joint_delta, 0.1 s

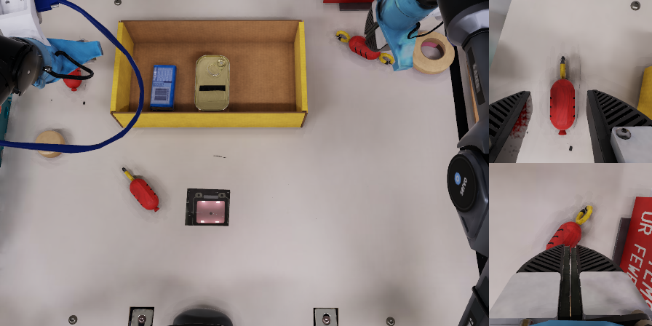R joints 3 130 -117 4 67 85, 520 -237 204, 25 7 -97, 96 12 26, 0. L joints -7 109 -76 19 34 -34, 472 278 202, 49 13 -86, 24 -97 -1, 50. Camera 122 -29 834, 27 1 -96, 0 -100 -1

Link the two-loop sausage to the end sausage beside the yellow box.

R449513495618517582541 L500500500500500500499
